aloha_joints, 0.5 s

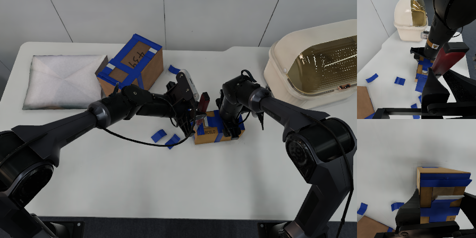R joints 23 113 -73 -8 52 110, 346 -180 81, 4 -4 -100, -99 -14 -4, 78. L joints -38 107 -71 -72 29 90, 323 -78 214, 23 -78 -59, -95 -32 5, 28. Camera -8 -8 845, 43 -2 -90, -1 -100 2
[-0.664, 1.867, -1.234, -1.265, 0.512, 1.576, 0.28, 0.401, 1.970, -1.267, -0.134, 0.914, 1.917, 0.78]

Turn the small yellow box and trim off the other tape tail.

[-0.566, 1.943, -1.379, -1.150, 0.569, 1.509, 0.00, 0.402, 2.012, -1.229, -0.133, 0.920, 1.911, 0.62]
